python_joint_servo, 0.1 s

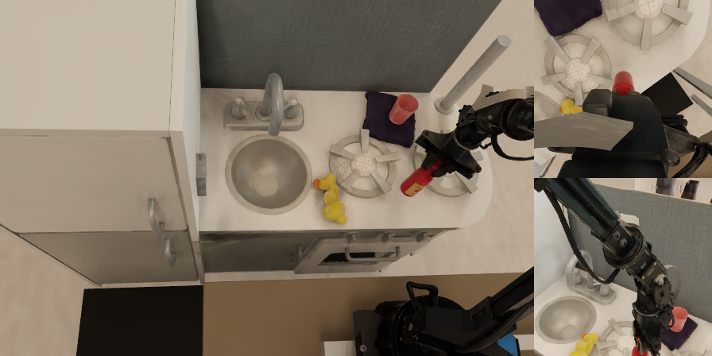R joints -20 20 34 2 37 18, 263 -98 134, 1 0 -100, -64 -77 -1, 14. Camera -5 247 707, 39 -12 -91, -4 -99 11
arm.servo_j([-0.348, 0.342, 0.591, 0.034, 0.648, 0.320])
arm.gripper.move(0.014)

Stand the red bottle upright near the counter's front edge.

arm.servo_j([-0.396, 0.365, 0.602, 0.031, 0.619, 0.287])
arm.gripper.move(0.000)
